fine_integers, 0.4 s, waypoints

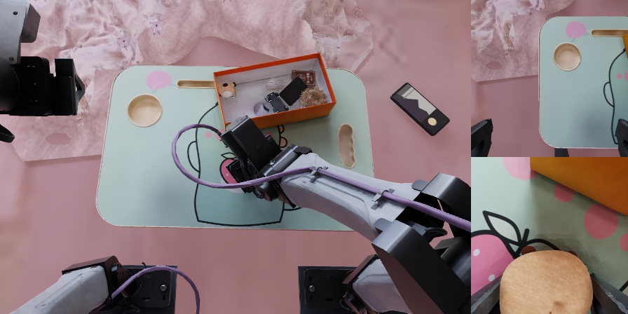R 260 -31 20, 39 13 -91, 58 -80 14, 58. L 277 271 303, 46 -1 -89, -1 -100 1, 90. Camera 48 4 714, 30 0 -95, 1 -100 0
25966,-3084,1951,29027,9871,6541,5772,27689,27143,30273,30425,-122,7403,8960

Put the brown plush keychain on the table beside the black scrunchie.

25876,-3228,2127,29045,9749,6593,5346,27687,27140,30278,30423,-122,7405,8960
